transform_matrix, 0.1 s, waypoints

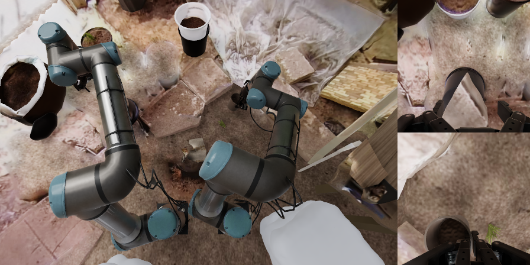R 553 -198 69, -8 29 -95, -98 14 12, 7. L 580 446 260, -3 -5 -100, 68 -73 1, 88. Camera 80 -3 1160, 29 1 -96, -1 -100 -1
right matrix: -0.166 -0.983 -0.076 0.553 -0.947 0.138 0.291 -0.198 -0.275 0.121 -0.954 0.069; gripper: 0.007
left matrix: 0.733 0.679 -0.032 0.580 0.678 -0.734 -0.045 0.446 -0.054 0.011 -0.998 0.260; gripper: 0.088

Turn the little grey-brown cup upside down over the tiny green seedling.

right matrix: -0.277 -0.946 -0.169 0.538 -0.876 0.176 0.450 -0.185 -0.396 0.272 -0.877 0.095; gripper: 0.000
left matrix: 0.733 0.680 -0.030 0.580 0.678 -0.733 -0.050 0.446 -0.056 0.016 -0.998 0.260
